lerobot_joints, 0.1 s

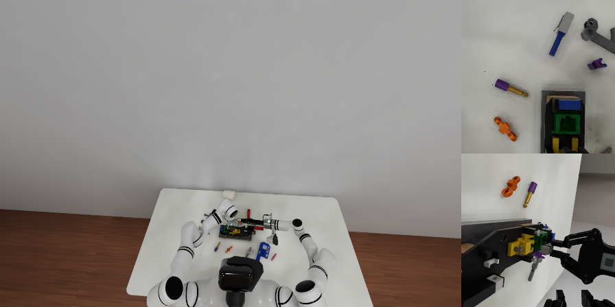R joints 33 95 -118 -48 131 58 -207, 402 -41 174, 23 88 -41, -10 44 89, 24. L joints -73 -115 109 50 -46 -90 -137, 375 44 119, 0 -8 -100, 100 -6 1, 12. Camera -51 22 1338, 66 3 -75, 4 -100 0
{"right_j1.pos": 33.2, "right_j2.pos": 95.1, "right_j3.pos": -117.7, "right_j4.pos": -48.1, "right_j5.pos": 130.6, "right_j6.pos": 58.1, "right_j7.pos": -206.7, "right_grip.pos": 39, "left_j1.pos": -73.2, "left_j2.pos": -115.3, "left_j3.pos": 109.0, "left_j4.pos": 50.4, "left_j5.pos": -46.1, "left_j6.pos": -90.0, "left_j7.pos": -137.1, "left_grip.pos": 20}

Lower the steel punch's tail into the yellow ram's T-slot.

{"right_j1.pos": 33.2, "right_j2.pos": 95.2, "right_j3.pos": -117.7, "right_j4.pos": -48.1, "right_j5.pos": 130.6, "right_j6.pos": 58.1, "right_j7.pos": -206.7, "right_grip.pos": 40, "left_j1.pos": -73.1, "left_j2.pos": -115.6, "left_j3.pos": 109.5, "left_j4.pos": 49.0, "left_j5.pos": -46.2, "left_j6.pos": -88.6, "left_j7.pos": -136.5, "left_grip.pos": 0}
